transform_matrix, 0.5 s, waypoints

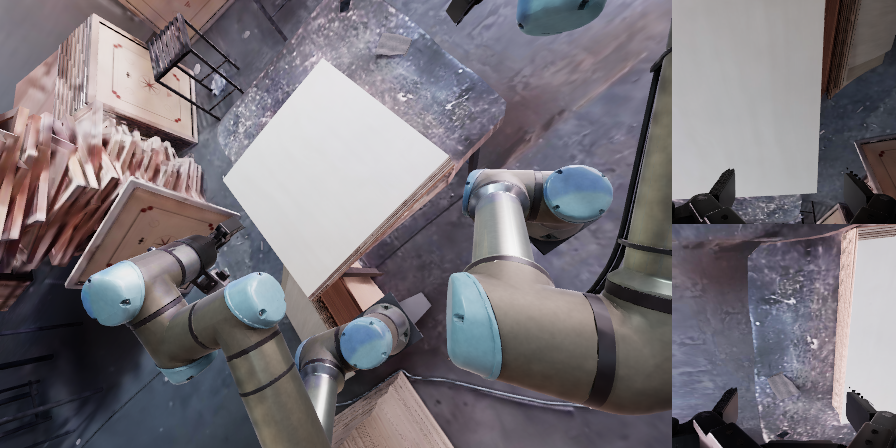R 370 -344 402, 46 1 -89, 1 100 2, 88. L 366 355 400, 46 -1 -89, -2 100 -2, 88. Camera 2 -2 909, 37 22 -90, -54 -74 -40
right matrix: -0.890 0.015 0.456 0.370 0.021 1.000 0.007 -0.344 -0.456 0.016 -0.890 0.402; gripper: 0.088
left matrix: -0.890 -0.024 0.456 0.366 -0.031 0.999 -0.008 0.355 -0.456 -0.021 -0.890 0.400; gripper: 0.088

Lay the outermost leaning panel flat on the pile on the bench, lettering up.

left matrix: -0.790 -0.455 0.410 0.301 -0.489 0.872 0.025 0.538 -0.369 -0.180 -0.912 0.332
